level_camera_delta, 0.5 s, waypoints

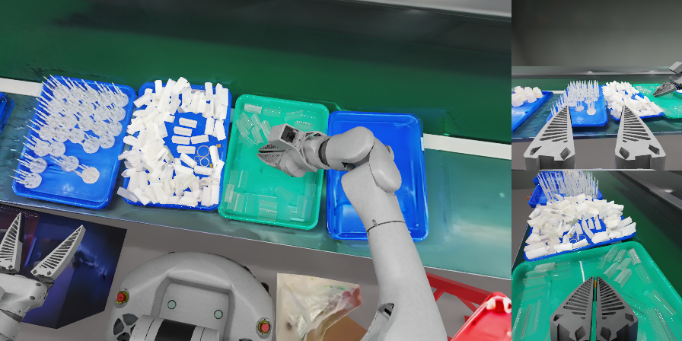R 26 921 262, -53 82 22, 38 0 92, 5. L -417 775 66, 18 37 91, 98 -1 -19, 119. Camera 947, 1 97 23, 100 -1 0

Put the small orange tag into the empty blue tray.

R503495501500500500498
